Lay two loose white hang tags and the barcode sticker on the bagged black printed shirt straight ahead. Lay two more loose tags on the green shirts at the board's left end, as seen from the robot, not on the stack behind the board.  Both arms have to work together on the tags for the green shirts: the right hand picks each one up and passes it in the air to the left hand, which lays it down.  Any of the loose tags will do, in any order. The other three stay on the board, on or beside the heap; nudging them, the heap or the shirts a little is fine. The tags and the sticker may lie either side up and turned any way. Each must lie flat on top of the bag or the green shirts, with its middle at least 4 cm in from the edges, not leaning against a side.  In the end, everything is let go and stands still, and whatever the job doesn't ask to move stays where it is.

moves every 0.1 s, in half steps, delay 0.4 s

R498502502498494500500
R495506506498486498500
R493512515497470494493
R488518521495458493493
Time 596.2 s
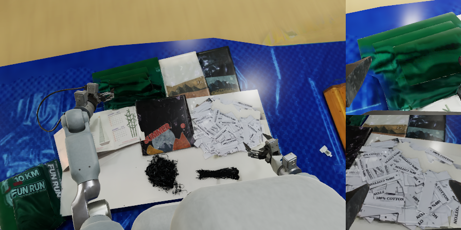C569 R597742316468558575591498541102e642650188 L417744382511559580599496489101e440696234

R487524531493446489488
R485530533493436485492
R487528537495434484488
R487530537494434481492
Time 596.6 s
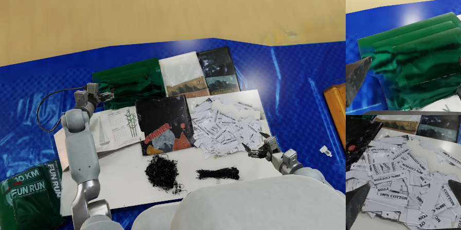C569 R594744318457560567583498555099e646649195 L417744382511559580599496489101e440696234

R484530539496434478488
R486526545500434478492
R482524545500436478488
R479524548500438476492
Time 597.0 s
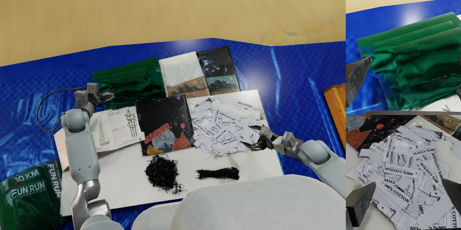C569 R588750322438569538549496587085e656649220 L417744382511559580599496489101e440696234

R475522548502438474488
R476522546504438474492
R476520542507438472489
R476522540507440472492
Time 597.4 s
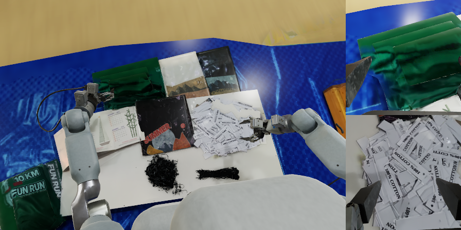C569 R585757328441580505500494600072e651659243 L417744382511559580599496489101e440696234

R477524532506450476491e454500586
R482528524506458480494e463490571
R497530514503474486500
R496530504501490494500
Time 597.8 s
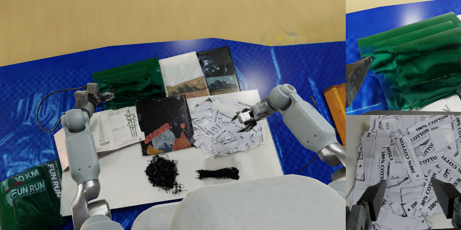C569 R580763334462591484454496589059e640668264 L417744382511559580599496489101e440696234

R504520500
R500506500e501492508
Re503490506
R504500502
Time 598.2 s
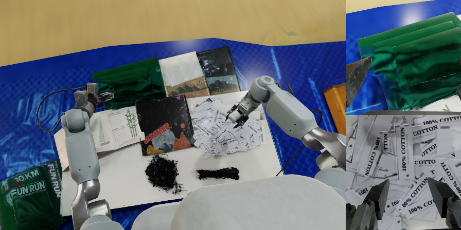C569 R577770338478595479433501574052e632669276 L417744382511559580599496489101e440696234

hold
hold
hold
hold
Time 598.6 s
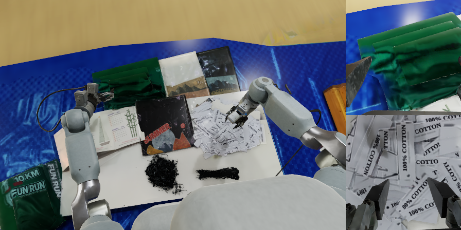C569 R577770338478595479433501574052e632668277 L417744382511559580599496489101e440696234

R500508500
R498518496
R493536489
R487552485498496502500
R489550485e485506513
R495540489e491500513
R500526496500498498495
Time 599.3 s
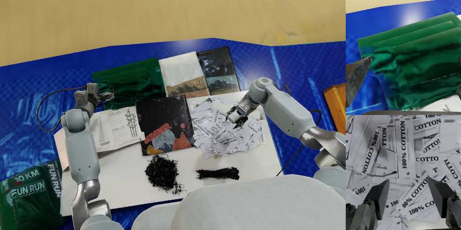C569 R577774339478596480433500575052e631669277 L417744382511559580599496489101e440696234

R498518496500498500495
R496508498500498500472
R496504496500500500474
R494502495500500500483
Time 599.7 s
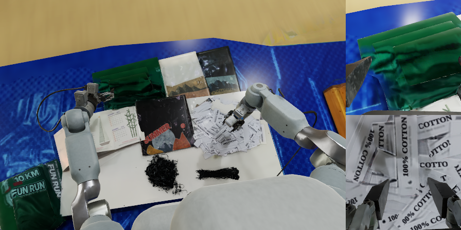C569 R576781337478595479432501574052e629670279 L417744382511559580599496489101e440696234

R494502495498498502494
R496502498498498502494
R498502498500500500494
R498502498500500500504
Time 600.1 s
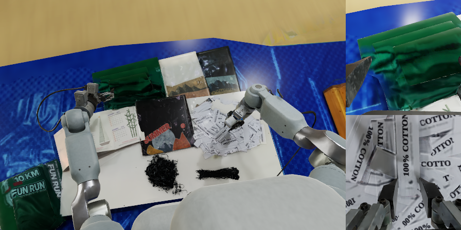C569 R576783337478595479432501574029e628671279 L417744382511559580599496489101e440696234

R496502498
hold
hold
hold
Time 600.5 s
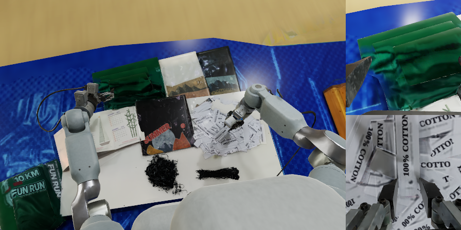C569 R576783337478595479432501573029e628671279 L417744382511559580599496489101e440696234

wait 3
R498492498 L505500492500504502500
R498484498 L510500483498508502500
R498458500 L519500466496516504495
R498436502 L526498454493522505495
R468434503500504502500 L536500435491530509489
R440440502500506504500 L548498420489538511491
R406452497499508506500e492492519 L552498410489544511487
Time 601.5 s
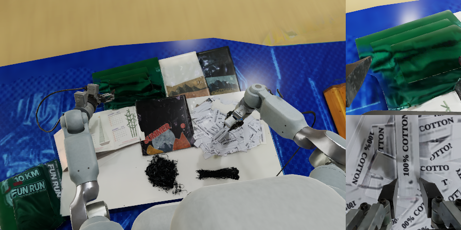C569 R575781336478595478432501573029e629670279 L419744379515560579599497484101e438695232

R382462495497512506500e478498526 L555498409489546511491
R368470490497512506500 L555500405489544513487
R362470489497512508500 L557498405489544513491
R363472487497512508500 L559498403489546511486
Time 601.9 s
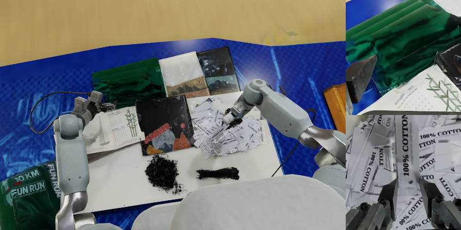C569 R567770335476595478436501577029e631668279 L428744365529566569592500461089e429691223

R362474489497514508500 L557498405489546511490
R362476491497514508500e441516529 L557500405487546513486
R362478491497514508500e437514530 L559498405487546511491
R364484491497514508500 L567504422489542509489
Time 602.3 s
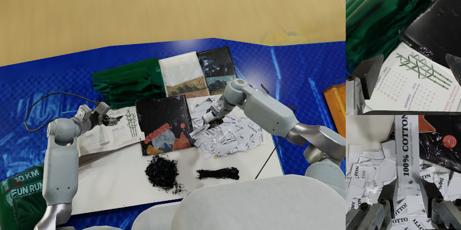C569 R541764333470593479444501583029e623671284 L439743346543574552575502434075e418684215

R366490490495516508500 L574514435491536509493
R384494491495514506500 L571516466495524506494
R400496493497512506500 L561518494498512502500e498500524
R434500496498508504500 L542514506e498498522
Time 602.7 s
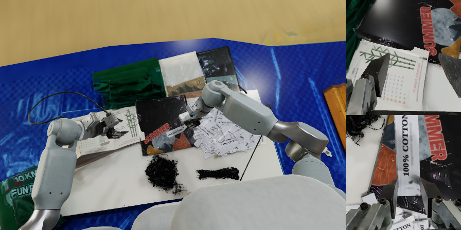C569 R512760331462591480453500588029e610675288 L451743326551581529549500413059e410676213

R460500496498506502500 L526512504
R486500505 L510506505
R496498504 L504502502
R502500504
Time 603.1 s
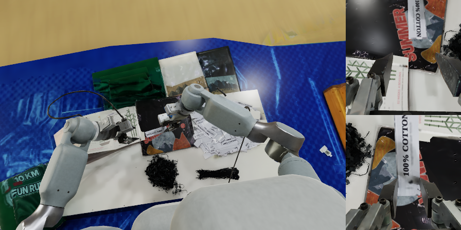C569 R489759329457588482461500592029e597680290 L464747320551584519536499407053e409676216

hold
hold
hold
hold
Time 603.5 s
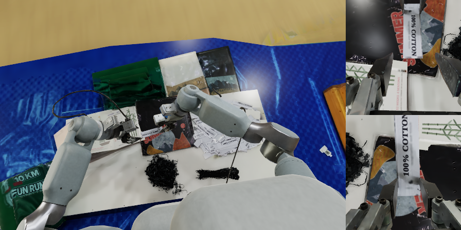C569 R486759328456588482463501593029e594681290 L467748321551584519536498407053e409676217

hold
L506512501
L512524503
L522540506
L527550509
L526542506
L518530506
L508514505502500500471
L504504500502500500471
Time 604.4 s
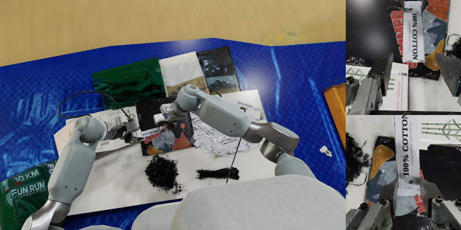C569 R486759329456588482463501593029e594681290 L470754322551584519536499407053e411679218

L500500498500500500481
L500500500500500500495
L500500500500500500495
L500498500500500500495
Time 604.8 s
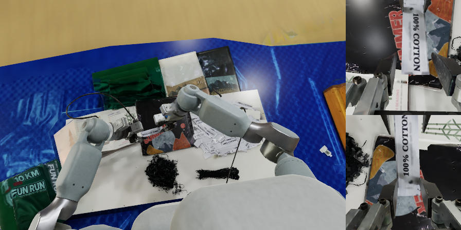C569 R486759329456588482464501593029e594681290 L473759323551584519536499407037e414681220

L500498500500500500505
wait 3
R500500500500500500523
R500500500500500500523
R500500500500500500517
hold
hold
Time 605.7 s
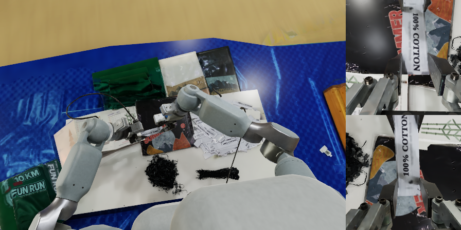C569 R486759329456588482464501593032e594681290 L473759323551584519536499407030e414681220

hold
hold
R512502505 L488498495
R523504510 L479494490
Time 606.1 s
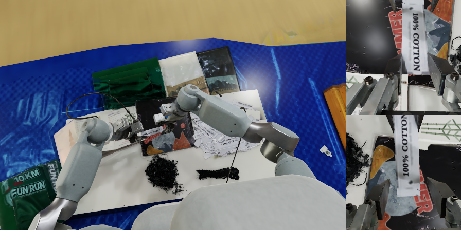C569 R486759329456588482464501593051e594681290 L473759323551584519536499407030e414681219

R553510517 L452486479500496500500
R575514519 L431480469500492500500
R598516505 L402486455502474498500
R604512487 L391490446504460496500
R615510474500500498500 L382500431504452498500
R621510473500502498500 L382498433504448496500
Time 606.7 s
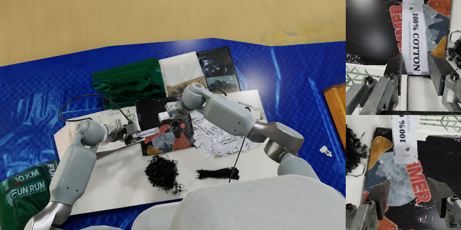C569 R496761333456588483464500593051e601680288 L463756319550584521539499408030e411677212

R623510473 L382502429504448496500
R627510476500502500500 L378504432504448496500
R627512476 L380504433504448496500
R627512474500502500500 L375504436504446498500
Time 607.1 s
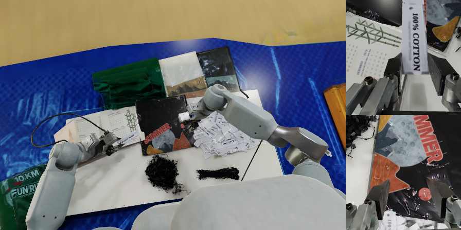C569 R517763331457589483465500594051e615677283 L443754311544581538564501423030e409670193

R629512476 L377506436504446496500
R629512476498502500500 L377508436504446496500
R627514478 L375512438504448498500
R631516478500504498500 L375512440504448498500
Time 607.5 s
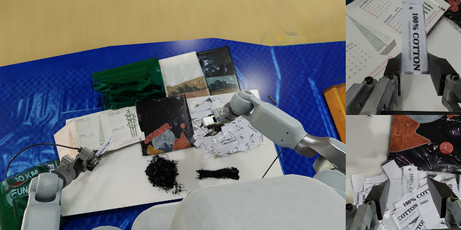C569 R544765327457589485466500594051e633671273 L418754299528578555588502453030e419666172

R614520480 L375516440504448498500
R596524481 L375518442504448498500
R551528487e504504482 L376520446504448498500
R523530492e493518491 L376522448504450500500
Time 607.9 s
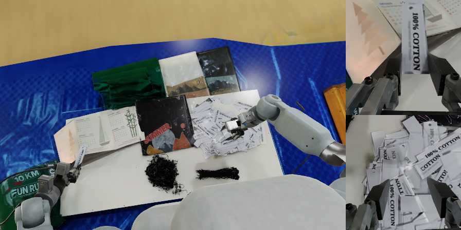C569 R573768323457589486468500595051e645661263 L389755285504575566600501494030e433670163

R497518494 L382534451504452500500
R496508496 L386544453504454498500
R498502498 L423562469502468498500
R496502498 L453576482500480498500
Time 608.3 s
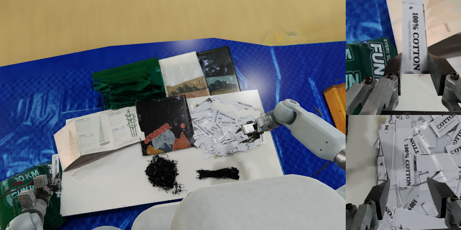C569 R587772321457589486469500595051e649658259 L366759275482574565597500526030e441675163

R494502497 L485566491500492498500
R496500498 L499548494
L502526498
L504510500
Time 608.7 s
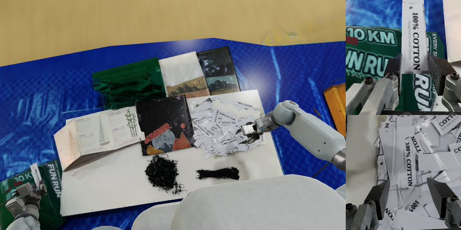C569 R587773321457589486469500595051e648659259 L345768267465572560586500551030e443682171

hold
hold
R496514498 L500514498
R492528495 L497524494
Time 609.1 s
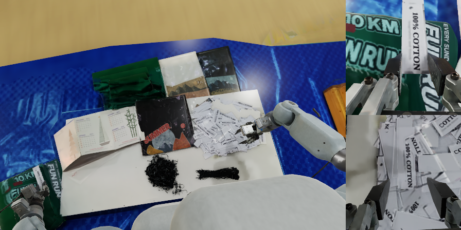C569 R586774321457589486469500595051e648660259 L344776266464572559585499553030e443685175

R488544495500502500500 L495542487
R489552493 L491552485
R495540493 L497548490
R500526498 L499536494
R504514502500502498472 L502516498500500500518
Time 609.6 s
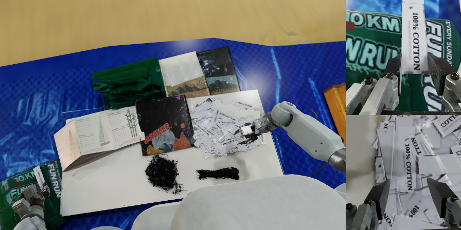C569 R585777321457589486469500595051e647662259 L343779266464572559585499553030e442686176

R502506502500502498472 L502506498500500500518
R502502502500500500480 L502504500498500500513
R502502502500500500494
R502502502500500500494
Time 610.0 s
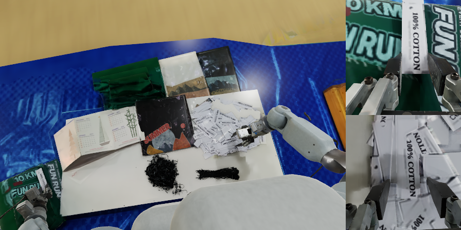C569 R584784320457589486469500595043e644665260 L342786264464572559585499553033e440687180

R502502502500502498494
R502502502500502498504
R500502500
hold
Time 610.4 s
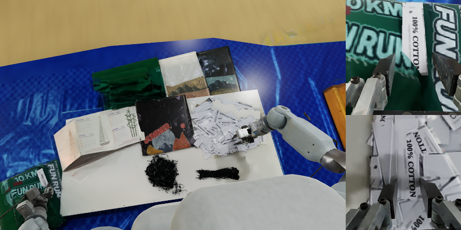C569 R584784320457589486469500595029e644666260 L342786264464572559585499553046e440687180

hold
hold
R502494500 L500490500
R502486500 L500478498
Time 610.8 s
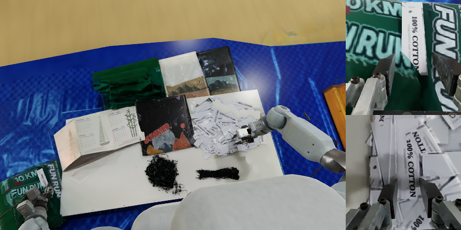C569 R584784320457589486470501595029e644666260 L342786264464572559585499553046e440687180

R498462500 L500450498
R494442499 L500426500
R469434505500498502500 L511398509502508502500
R445438505 L527382515502514502500
R409450510500496504500 L556404525502524502500
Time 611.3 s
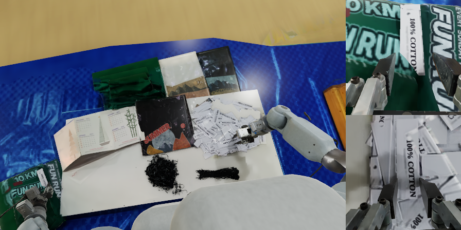C569 R584782320458590486470501595029e645664260 L343784264465573558585499553046e441686178

R388462512499496506500 L581432538502534502500
R368468512501494506500 L605458542498542500500
R369470510500494504500 L614466547498548502500
R364470512500496504500 L618472551498552502500
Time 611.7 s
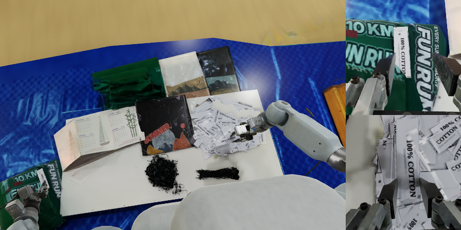C569 R577771320458590485470502595029e646662260 L348766266469573561589499546046e442681169

R366474514500496504500e434548536 L618476551498552500500
R366476512500496504500e428546540 L616478553498552502505
R366476514499496506500 L618480553498552502505
R370482514 L619480557498552500500
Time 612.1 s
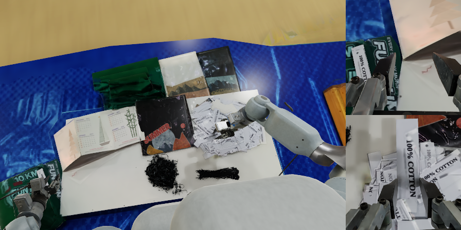C569 R552766323456588484468501595029e638669266 L370757275489574567599499517046e440673162

R370486512500498504500 L617480559500552500500
R370488512498496504500 L615480561500554502500
R374492515 L617484561500556502500
R390494514500498502500 L617482565500556500500
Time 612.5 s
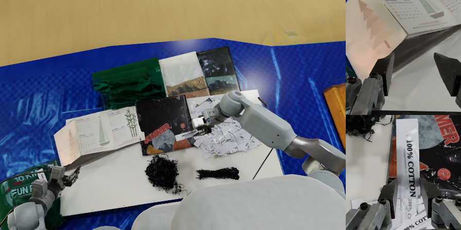C569 R524761325454587483466500594029e623678275 L395753286514575564598499479050e431668163

R409496510 L615486563498554500500
R443500509 L613486565500554502500
R461498506500498500500 L613486565500556502500
R487502507 L613490565500552500500
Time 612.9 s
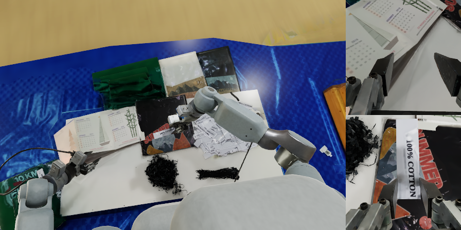C569 R497759327452586481464500593029e604682283 L420750298537576553582499443051e418666174

R496500502 L608496566502546500500
L597506555502530500500
Re505490511 L584510546500516500500
Re507488513 L556512525500508500500
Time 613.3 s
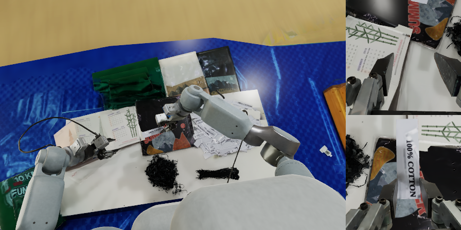C569 R486759329452586481463500593029e594683287 L447748311555577531550499413051e408670197

R506500505 L535508517
L511506507
L504500502
hold
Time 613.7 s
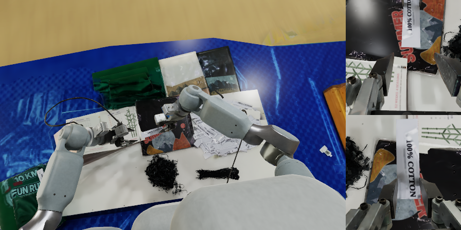C569 R485759328452586481463500593029e594683288 L463750319559578522536499407051e409676211

hold
hold
hold
hold
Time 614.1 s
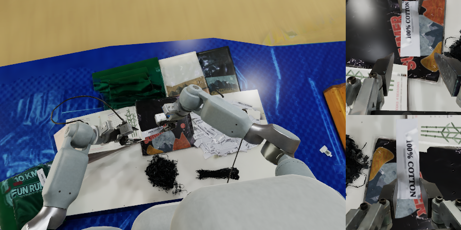C569 R486759329452586481463500593029e595682289 L466751320559578522535499406051e411677213

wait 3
L510510505
L517520510
L531534513
L535544515
L531538511
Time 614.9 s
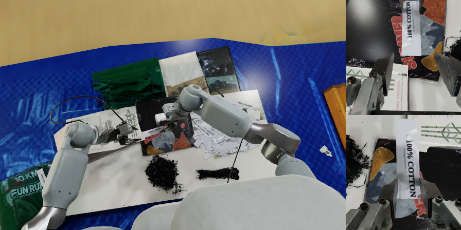C569 R486759329452586481463500593029e595682289 L466751321559578522536500407051e411678214

L524528506
L510514505500498500473
L506506503500500500473
L500502500500500500482
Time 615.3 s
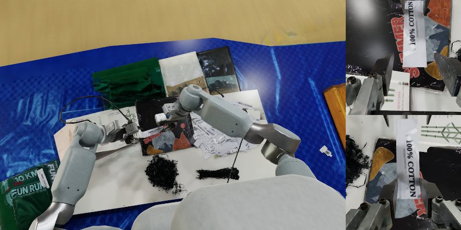C569 R486759329452586481463500593029e595682289 L472758323559577522536500407051e414681216

L500500500500500500495
L500500500500500500495
L500500500500500500495
L500500500500500500505
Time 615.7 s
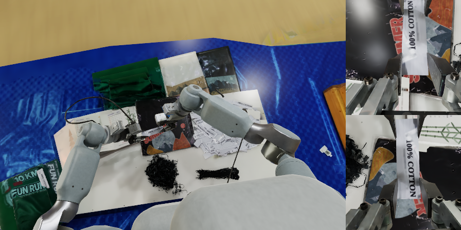C569 R486759329452586481463500593029e595682289 L474760324559577523536499407030e416683217

hold
hold
hold
R498500498498500500523
R498500498498500500523
R498500500500500502517
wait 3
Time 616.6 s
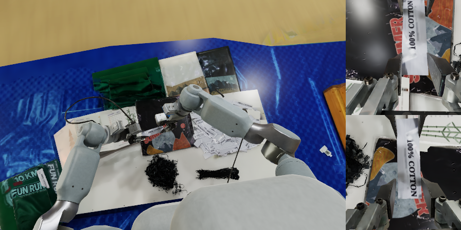C569 R486759329453586481463501593047e595682289 L473760324559577523536500407030e416683217

hold
R506500503 L490498495
R514500505 L479496492
R531504513 L448490479500496500500
R545504516 L425484469500492500500
R559506517500506500500 L398486452500474500500
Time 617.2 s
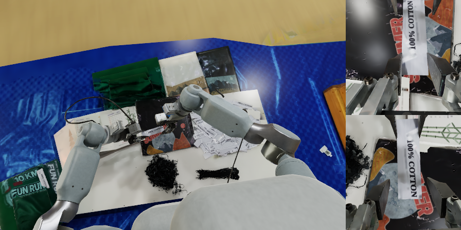C569 R486759329452585481463500593051e595682289 L473760324559577523536500407030e416682217

R563508516500510502500 L389486444502458498500
R568510504500522504500 L382494431500452500500
R571510496499532508500 L382494431500452500500
R583512488499540510500 L380494431500452500500
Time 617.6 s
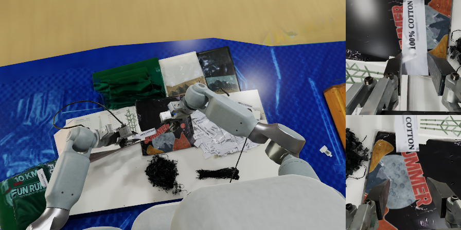C569 R492759331451585481464500593051e600681287 L461758319558577526542500409030e412678209

R591514488499546512500 L380496433500450498500
R598514487499546512500 L381496435500450498500
R598516485499546512500 L378498434500450500500
R600514485501548512500 L377498438502452500500
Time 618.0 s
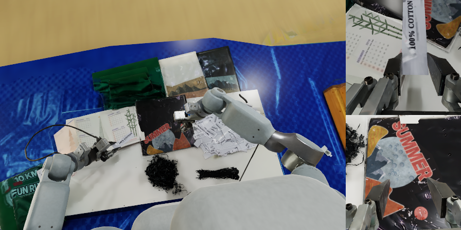C569 R509761333444582493486498599051e615682274 L433756306544576548573500432030e413669184

R600516485501548512500 L377500438502452498500
R600516485503548512500 L373502438502452500500
R602516487503548510500 L373504440500452500500
R596518483501542510500 L375506442500452498500
